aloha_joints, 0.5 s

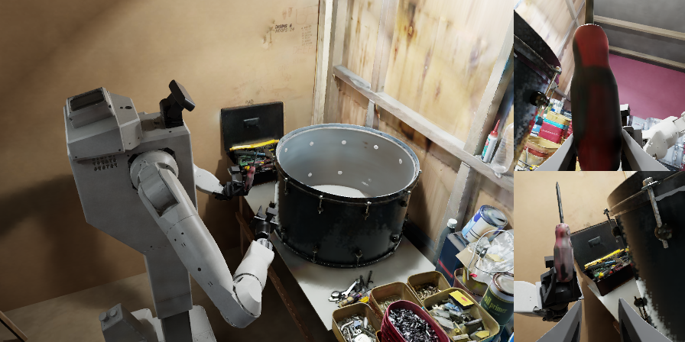R joints -30 -60 75 114 -72 25 18, 430 -32 303, 42 89 15, 86 -34 -37, 29. L joints 5 54 -48 -98 95 -35 66, 422 155 298, 32 -73 61, -93 -12 35, 34. Torso joints -205. Base. Camera -145 -1382 1500, 31 77 -56, 93 -37 0
[0.084, 0.949, -0.840, -1.707, 1.651, -0.609, 1.149, 0.38, -0.518, -1.049, 1.307, 1.990, -1.258, 0.442, 0.322, 0.32, -0.205, 0.000, 0.000, 0.000]

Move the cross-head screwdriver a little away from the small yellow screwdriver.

[-0.002, 1.138, -0.756, -1.745, 1.659, -0.575, 1.033, 0.00, -0.541, -1.222, 1.303, 2.052, -1.305, 0.260, 0.175, 0.33, -0.205, 0.000, 0.000, 0.000]
